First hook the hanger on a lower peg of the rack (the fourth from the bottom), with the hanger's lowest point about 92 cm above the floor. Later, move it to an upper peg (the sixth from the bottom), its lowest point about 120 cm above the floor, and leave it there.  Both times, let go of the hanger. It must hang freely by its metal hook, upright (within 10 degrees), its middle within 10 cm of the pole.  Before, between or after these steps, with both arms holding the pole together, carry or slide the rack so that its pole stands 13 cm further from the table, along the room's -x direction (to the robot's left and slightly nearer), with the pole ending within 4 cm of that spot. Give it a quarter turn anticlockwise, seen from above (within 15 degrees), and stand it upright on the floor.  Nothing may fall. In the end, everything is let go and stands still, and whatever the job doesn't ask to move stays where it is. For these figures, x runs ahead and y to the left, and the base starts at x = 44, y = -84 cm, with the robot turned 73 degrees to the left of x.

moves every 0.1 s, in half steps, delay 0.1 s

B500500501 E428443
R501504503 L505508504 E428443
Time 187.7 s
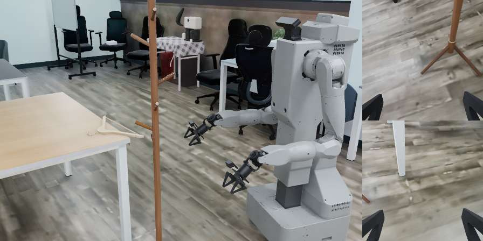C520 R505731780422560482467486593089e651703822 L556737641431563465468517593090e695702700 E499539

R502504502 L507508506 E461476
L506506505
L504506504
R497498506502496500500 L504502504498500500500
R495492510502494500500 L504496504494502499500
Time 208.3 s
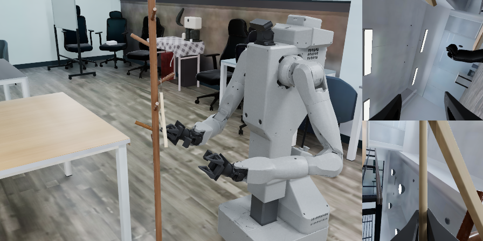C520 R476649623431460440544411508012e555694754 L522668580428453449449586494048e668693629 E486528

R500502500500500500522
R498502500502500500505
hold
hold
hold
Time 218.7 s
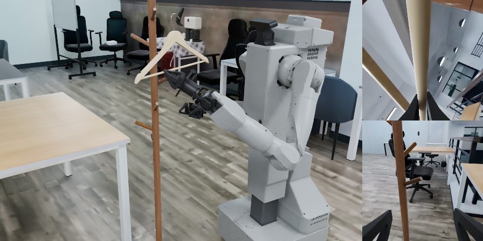C520 R501658705432499427427500568070e623691805 L480577606417450523460584538009e609675609 E496517

L470440484500524509492
L467444490500524509492
L480452500501520507492
L456460496503526503492
L452442500503534508492
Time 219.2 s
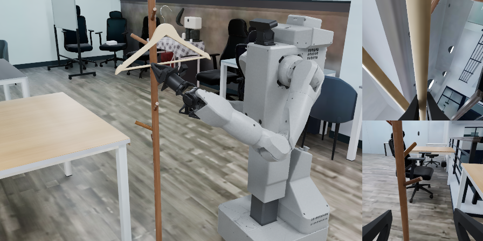C520 R501658704432499427427500568070e622691805 L468570603425451545472584546009e593659603 E496517

L446434498505534509492
L452436498505530509492
L471446500503520508492
L483456499503512508492
L497466501503506508492
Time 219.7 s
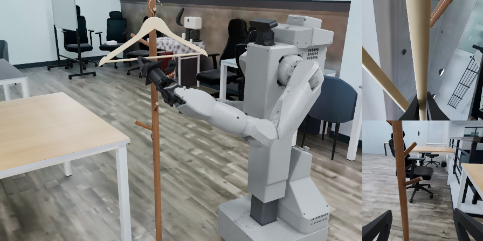C520 R501658704432499427427500568070e622691805 L457563603438449560482584552009e581646603 E496517

L503474497504502506492
L507480499
L510480498505500504492
L510478498504500506492
L510478498504500506492
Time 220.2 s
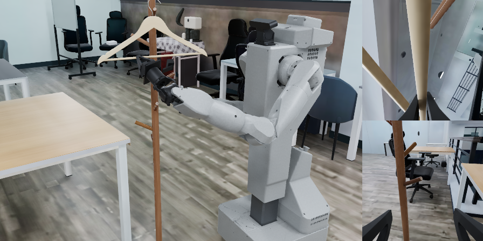C520 R501658704432499427427500568070e622691805 L456563603439449560483583552009e579644604 E496517

L509480500504500506492
L507480499505500504492
L507480499
L509480500504500506492
L510480498502500505492
L507480499502500505492
L508480497504498506492
L510476498504498506492
L509478500504500506492
L509480500504500506492
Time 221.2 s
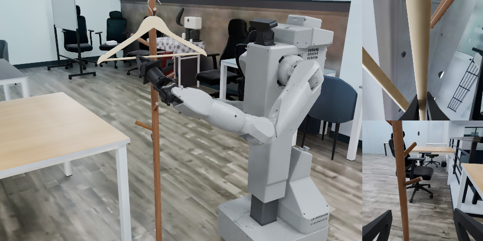C520 R501658704432499427427500568070e622691805 L456563603438449560482583552009e579644604 E496517

L509482500
L507480508504500506492
L505480518504500506492
L501482538503500508492
L497484551505500509492
L493494558505500509492
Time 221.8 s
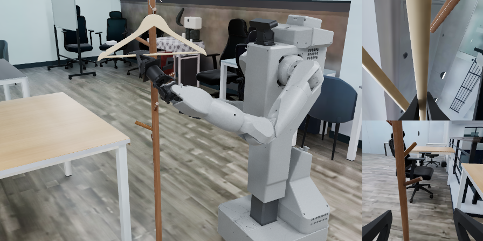C520 R501658704432499427427500568070e622691805 L456561606439448560480583552009e578644605 E496517

L493506560506500507492
L495512555505500504492
L499510550505500504492
L501510547505500504492
L501508542505500504492
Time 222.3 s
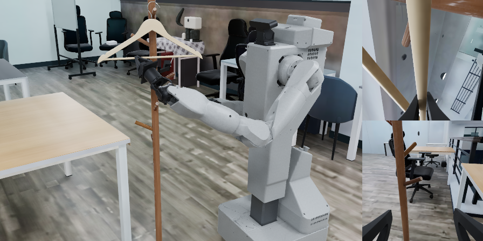C520 R501658704432499427427500568070e622691805 L452567620440448560479583552009e577650611 E496517

L504512535505500504492
L507512527504500506492
L511514520504500506492
L510512516505500504492e514514498
L513502510505500504492e515508491
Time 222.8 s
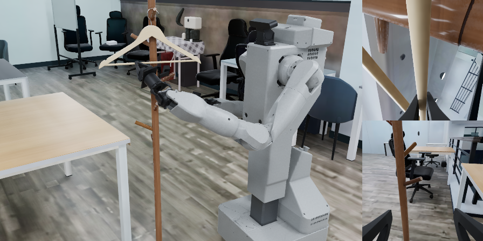C520 R501658704432499427427500568070e622691805 L451575628439447559479582553009e578655615 E496517

L514496504504500506492
L511486494504500506492
L511484496504500506492
L511482496504500506492
L509482495505500504492
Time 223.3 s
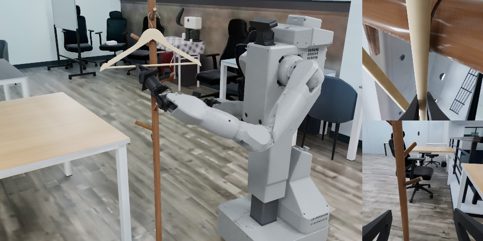C520 R501658704432499427427500568070e622691805 L452577630440447560480583552009e579657615 E496517

L509482495
L509482495504500506492
L509482495504500506492
L509480495504498506492
L509482495
L509482495
